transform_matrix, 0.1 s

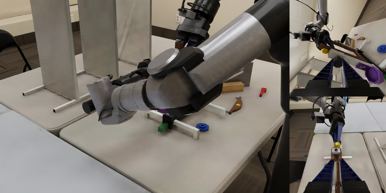R 381 51 266, 0 74 -67, 100 1 0, 20. L 377 121 238, -3 -100 2, -40 -1 -92, 30. Camera -206 912 640, 58 -68 -45, -76 -65 0
right matrix: -0.006 1.000 -0.003 0.381 0.668 0.007 0.744 0.051 0.744 0.003 -0.668 0.266; gripper: 0.020
left matrix: -0.918 -0.396 -0.034 0.377 0.040 -0.006 -0.999 0.121 0.396 -0.918 0.021 0.238; gripper: 0.030

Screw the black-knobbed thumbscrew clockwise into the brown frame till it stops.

right matrix: -0.009 1.000 -0.004 0.381 0.667 0.009 0.745 0.051 0.745 0.004 -0.667 0.266; gripper: 0.000
left matrix: -0.999 -0.022 -0.039 0.378 0.039 0.002 -0.999 0.120 0.022 -1.000 -0.001 0.238; gripper: 0.000
